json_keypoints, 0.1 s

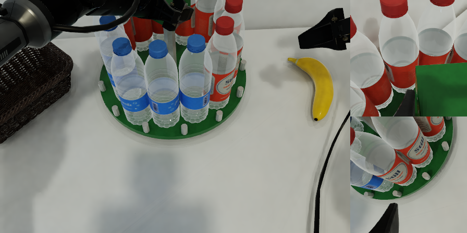R 349 -225 251, 43 52 -73, 43 -83 -34, 100. L 468 30 240, 61 -55 -57, -68 -73 -1, 83. Camera -8 10 587, 54 3 -84, -1 -100 -4
{"right": {"points": [296.9, -287.4, 339.4, 322.8, -174.7, 271.5, 374.8, -274.7, 231.0]}, "left": {"points": [394.7, 96.5, 308.6, 432.7, -7.6, 239.5, 502.8, 68.4, 240.8]}}

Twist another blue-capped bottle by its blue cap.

{"right": {"points": [297.1, -287.4, 339.4, 322.8, -174.5, 271.6, 374.9, -274.4, 230.9]}, "left": {"points": [394.2, 96.3, 317.7, 435.5, -6.6, 248.5, 502.8, 72.1, 249.2]}}
